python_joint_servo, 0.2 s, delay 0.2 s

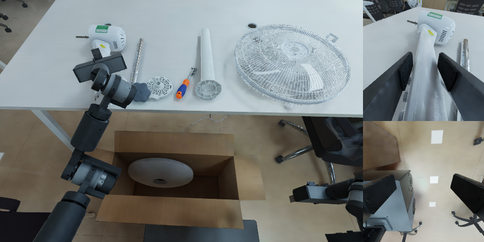R joints 134 -68 62 115 56 -136 -125, 288 -410 527, -2 0 -100, -2 -100 0, 86. L joints -161 -94 122 -59 16 85 -48, 727 418 847, 79 38 -49, 43 -90 0, 38. Camera 179 80 1331, 51 3 -86, 4 -100 -1
right.servo_j([2.334, -1.188, 1.074, 2.007, 0.972, -2.374, -2.176])
right.gripper.move(0.086)
left.servo_j([-2.815, -1.643, 2.122, -1.036, 0.272, 1.482, -0.830])
left.gripper.move(0.038)

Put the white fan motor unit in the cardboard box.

left.servo_j([-2.828, -1.641, 2.127, -1.114, 0.272, 1.563, -0.810])
left.gripper.move(0.000)
